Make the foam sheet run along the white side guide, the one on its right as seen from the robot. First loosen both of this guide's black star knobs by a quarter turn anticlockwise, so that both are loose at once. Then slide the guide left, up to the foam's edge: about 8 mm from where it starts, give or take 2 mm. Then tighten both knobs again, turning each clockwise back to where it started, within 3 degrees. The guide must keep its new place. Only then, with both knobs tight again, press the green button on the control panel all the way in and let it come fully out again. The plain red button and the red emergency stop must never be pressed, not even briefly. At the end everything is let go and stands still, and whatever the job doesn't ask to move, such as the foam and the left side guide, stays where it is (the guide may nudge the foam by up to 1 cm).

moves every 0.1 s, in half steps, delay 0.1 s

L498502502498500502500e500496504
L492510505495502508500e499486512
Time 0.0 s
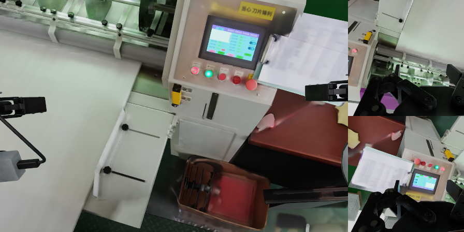C566 R575616314498588547400501494088e564572164 L423618306499588548400503492088e447573158

L483520513491504515500e496472528
L472532524484508525500e493452548
L463544536477514537500e491434570
L458554551473520544500e487418595
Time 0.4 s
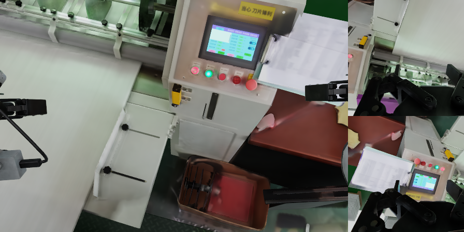C566 R575616314498588547400501494088e564572164 L421621307493590543400496494088e447570161

L457562565468528550500e484406621
L458570579462536556500e480398647
L464580590458544559500e480398671
L473592600456552561500e483406693
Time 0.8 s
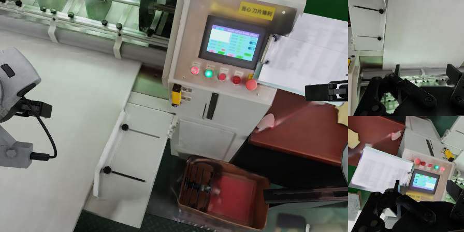C566 R575616314498588547400501494088e564572164 L414632312474591531405470509088e445559174

L484608611452560559500e485418713
L498626616450568557500e488434728
L514644617448574555500e491454740
L532664614448582551500e495478746
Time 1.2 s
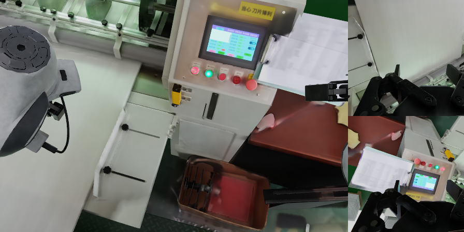C566 R575616314498588547400501494088e564572164 L411648324454586521425449544088e444549200

L551684606447586544500e499502749
L568702591447590538500e505526745
L583714574446592530500e508548737
L595724553448592524500e513568723
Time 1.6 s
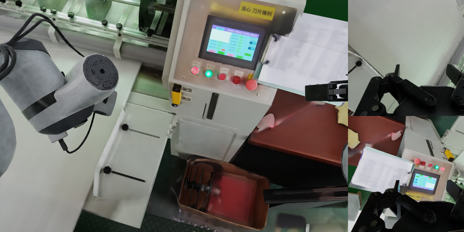C566 R575616314498588547400501494088e564572164 L418675335444580522465453581088e444547232

L602726529449590519500e516586706
L606724505451588513500e519598688
L607716485453582507500e519606666
L602700469458576501500e520608644
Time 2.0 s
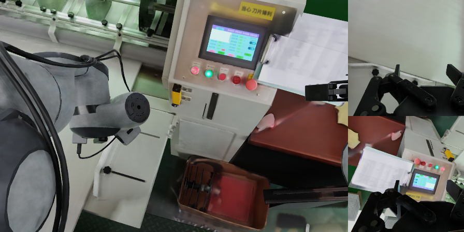C566 R575616314498588547400501494088e564572164 L433708335447581526509475596088e446558260

L595680458462570497500e518604620
L583654454466560496500e517596597
L571626457472552496500e515584577
L558594468478540496500e512566555
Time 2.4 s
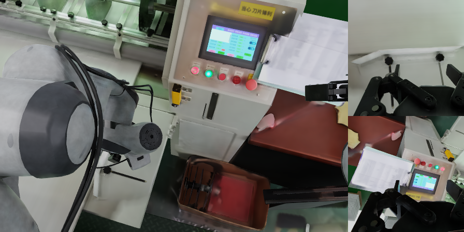C566 R575616314498588547400501494088e564572164 L446735325456586525540494591088e448572278

L543562485486530495500e508546537
L528532502494520498500e505524518
L515510513498512498500
L511498517500508498500
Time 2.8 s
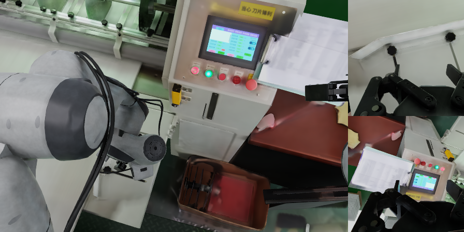C566 R575616314498588547400501494088e564572164 L451746320460589523551501586088e449579284

L509494515500508498500
L509494513500506498500
L507494511500506498500
L505494510
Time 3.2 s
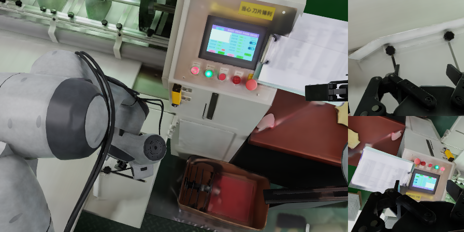C566 R575616314498588547400501494088e564572164 L452746321461589523553501585088e449580285

L504496506
L502496504
hold
hold
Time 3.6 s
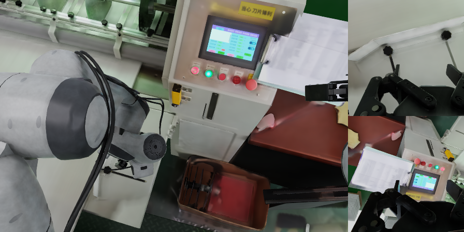C566 R575616314498588547400501494088e564572164 L453745322462589524554500584088e449580284

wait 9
L498500496
L479516479500500500462
L462532463500498500462
L462532463500496500465
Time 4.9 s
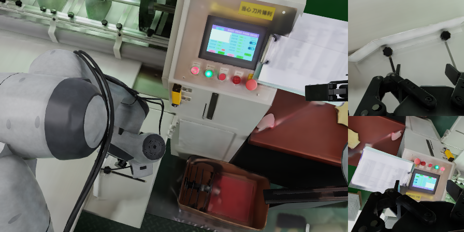C566 R575616314498588547400501494088e564572164 L452745322462589525555500583079e449580285

L453548455500494500476
L449560452500492500486
L449562454500492500500
L445572454500492500500
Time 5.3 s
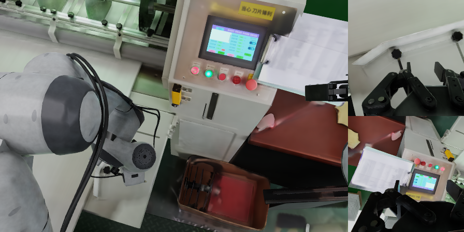C566 R575616314498588547400501494088e564572164 L445750316463589525556500583050e446582286

L443578458502492502500
L446576466502492502500
L451578479504492502500
L460574493504494500500
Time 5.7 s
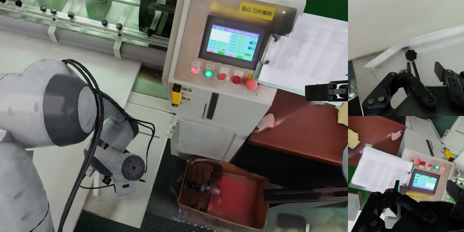C566 R575616314498588547400501494088e564572164 L437757309462590523554501584050e442588290

L468570502504494500500
L474564504504496502500
L480550505504496502500
L485546507504496502500
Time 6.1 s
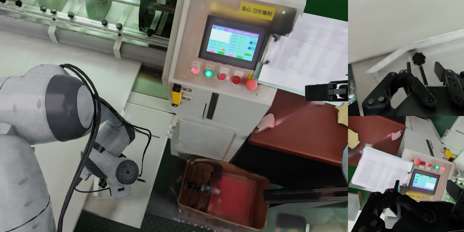C566 R575616314498588547400501494088e564572164 L433764308462590523554501584050e439594293

L487542509504496502500
L487540511504496502500
L485540511504496502500
L483540509504496500500
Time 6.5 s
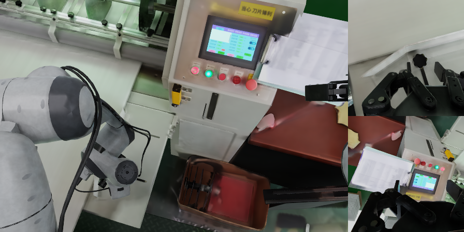C566 R575616314498588547400501494088e564572164 L431767309462590523554501584050e438597294

L483540507504496500500
L486538505504494500500
L488532503504494502500
L492528501
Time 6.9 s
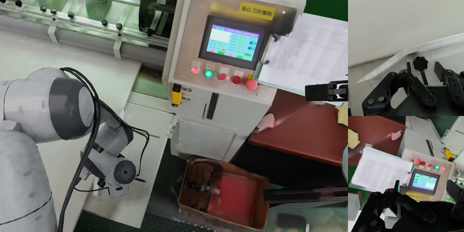C566 R575616314498588547400501494088e564572164 L430769310462590523554501584050e437599295

L494524502
L496522502
L496520502
L496518502
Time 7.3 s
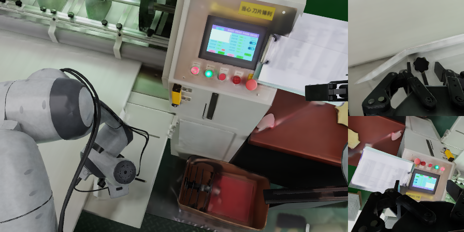C566 R575616314498588547400501494088e564572164 L429771310462590523553501585050e437601295

L500514500
L502508502
hold
L500498502
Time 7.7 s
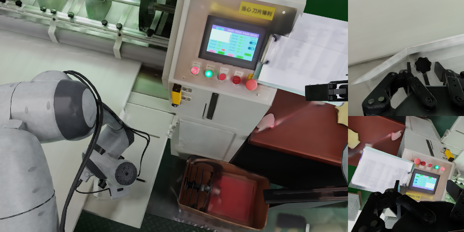C566 R575616314498588547400501494088e564572164 L429773310461589523552500586050e437603296

L500494502
L498494500
L498494500
L498494500
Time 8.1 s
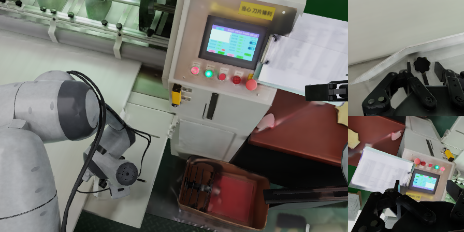C566 R575616314498588547400501494088e564572164 L429773310461589524552500585050e438603296

L498494500
L500494500
L500494500
L500494500
L500498500500500500460
L500500500500498500460
L500500498500498500460
L500502498500496500464
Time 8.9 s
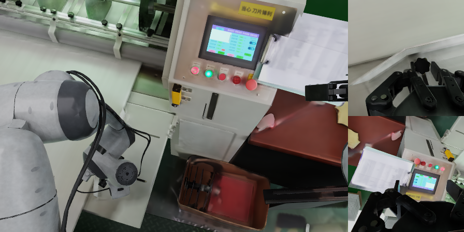C566 R575616314498588547400501494088e564572164 L429773310461589524552500585035e438603296

L500502500500488500468
L502500500500480500467
L502500500500466500467
L502500500500456500490
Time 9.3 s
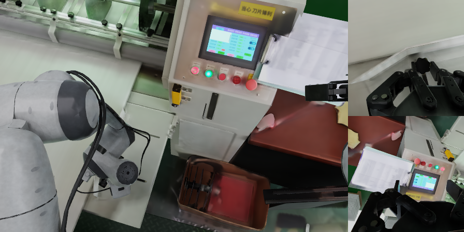C566 R575616314498588547400501494088e564572164 L429773310459589522548500588033e438603296

L502500500500450500490
L502500500500448500490
L502500500498448498490
L502500500498448498490
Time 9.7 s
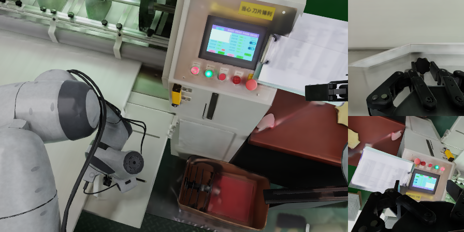C566 R575616314498588547400501494088e564572164 L429773310455588514530500595033e438604296

L500500500498448498490
L500500500498448498490
L500500500498450498490
L500500500496450498490
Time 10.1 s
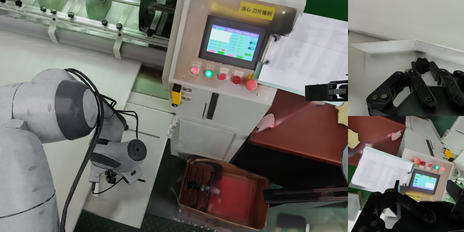C566 R575616314498588547400501494088e564572164 L429773310453588502501499600033e437604297

L500500500496452498490
L500500500496456498490
L500500500496470500490
L500500500496482500490
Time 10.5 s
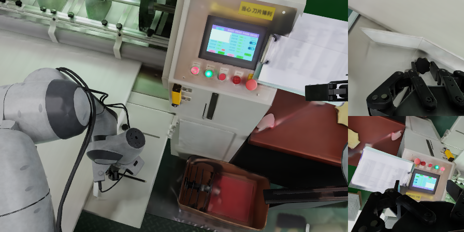C566 R575616314498588547400501494088e564572164 L429773310455589491478498598033e434604296

L500500500496492500490
L500500500496496502490
hold
hold
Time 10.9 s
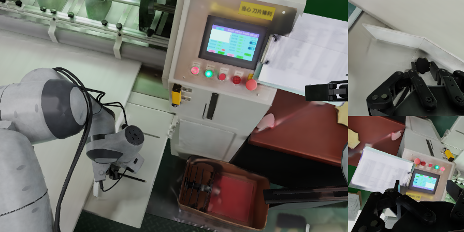C566 R575616314498588547400501494088e564572164 L429773310456589489474498596033e433605296

hold
hold
hold
L500500500496502498517
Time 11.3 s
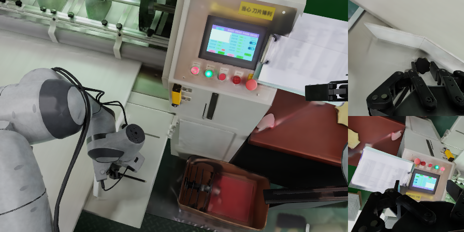C566 R575616314498588547400501494088e564572164 L429773310455589488472499596033e432605296

L500500500498502498517
L500500500498502498517
L500502500500500500510
L502500498500510500500
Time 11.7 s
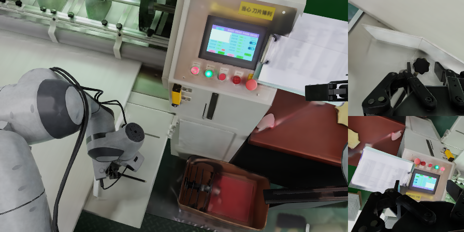C566 R575616314498588547400501494088e564572164 L429773311456589487473501596050e431605296

L502498498502518500500
L502498496502532500500
L502496494502542500500
L503496492502548498500
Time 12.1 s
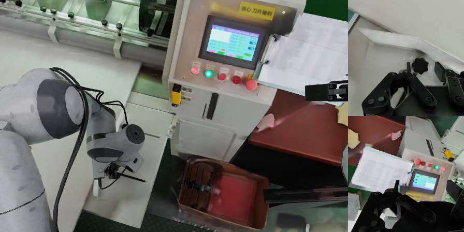C566 R575616314498588547400501494088e564572164 L429773311455589491482501598050e431605296

L503496492502550498500
L503494492502550498500
L503492492502550496500
L505492492502548496500
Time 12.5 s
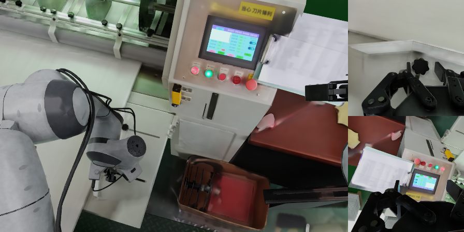C566 R575616314498588547400501494088e564572164 L429774311453588502507502600050e434605296

L505492490502548496500
L505492490502546496500
L505494488502546496500
L505494486502544496500
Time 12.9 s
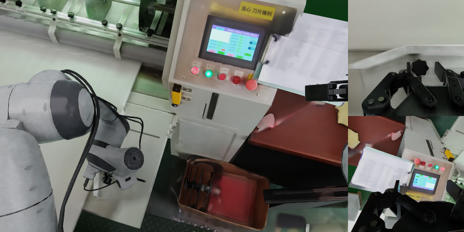C566 R575616314498588547400501494088e564572164 L429774312455588514533502595050e436605297

L503494486502542496500
L503492486502528496500
L501490486502516496500
L501490488502506496500
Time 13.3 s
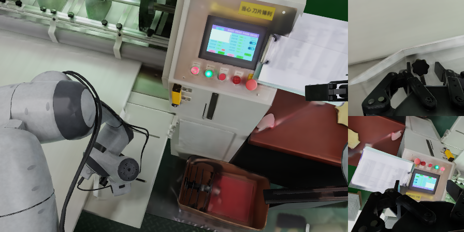C566 R575616314498588547400501494088e564572164 L429774311460589522551502586050e436605297

L501490488
L501490488
L501490486
L503492486
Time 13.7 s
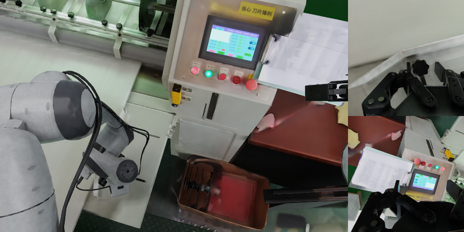C566 R575616314498588547400501494088e564572164 L429774311460589523553501585050e437604297

L505494490
L504496496
hold
hold
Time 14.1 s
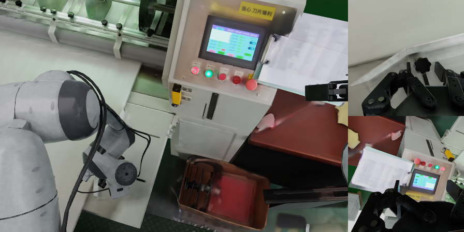C566 R575616314498588547400501494088e564572164 L429773310461589524553500585050e439603296

hold
L498504500
L500504500
L500504500
L500504500
L500504500
L500504500
L500504500
L500502500500500500460
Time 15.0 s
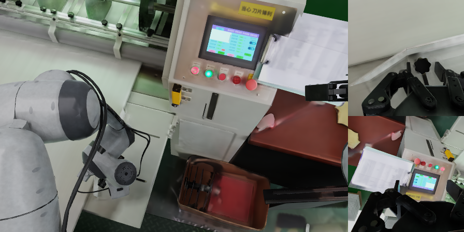C566 R575616314498588547400501494088e564572164 L429773310461589524552500585050e439603296

L500502500500498500460
L500502500500498500460
L502502500500498500464
L502502500500488500468
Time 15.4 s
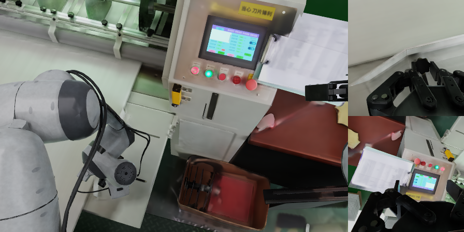C566 R575616314498588547400501494088e564572164 L429773310461589524552500585032e439603296

L502502500500480500468
L502502500500466500468
L502502500500458500490
L502502500500452500490
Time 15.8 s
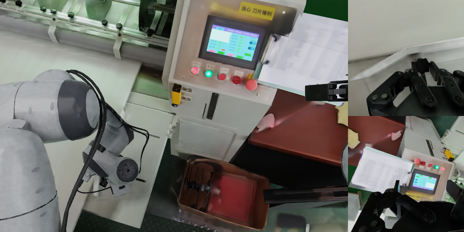C566 R575616314498588547400501494088e564572164 L429773310459589520544500590032e438603296

L500500500500450500490
L500500500498450500490
L502500500498450500490
L500500500498452500490
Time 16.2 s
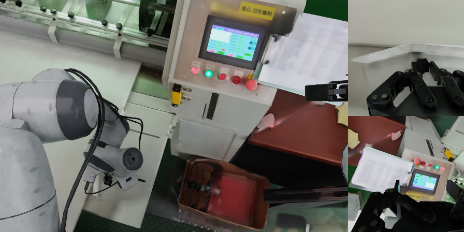C566 R575616314498588547400501494088e564572164 L429773310456589510520499598032e438603296

L500500500498452500490
L500500500498452500490
L500500500496452500490
L500500500496456502490
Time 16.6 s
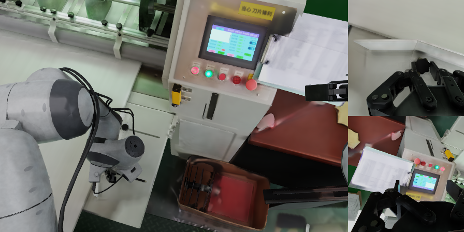C566 R575616314498588547400501494088e564572164 L429773310455589499494498600032e435603296

L500500500496460502490
L500500500496474502490
L500500500496486504490
L500500500496494504490
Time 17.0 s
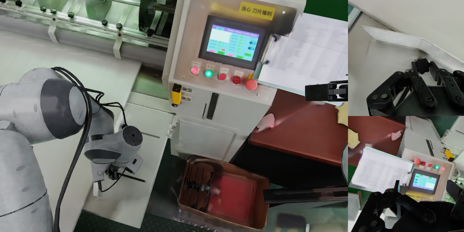C566 R575616314498588547400501494088e564572164 L429773310457590490475498597032e432604296

L500500500496498504490
L500500500496500504490
L500500500496500504490
L500500500496502504490
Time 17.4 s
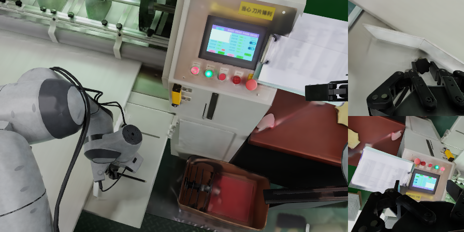C566 R575616314498588547400501494088e564572164 L429773310458590489473498596032e432604296

hold
hold
hold
L500500500498502500514
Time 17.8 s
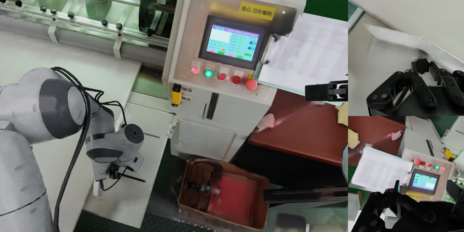C566 R575616314498588547400501494088e564572164 L429773310456589488473499596032e432604296

L500500500498500500510
L500500500500500500510
hold
L508484501502500500500
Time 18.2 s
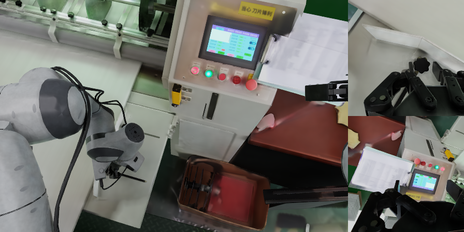C566 R575616314498588547400501494088e564572164 L429772311456589488474500597042e432604296

L516466505
L527452522502516500500
L534438536500528502500
L531442544500542502500
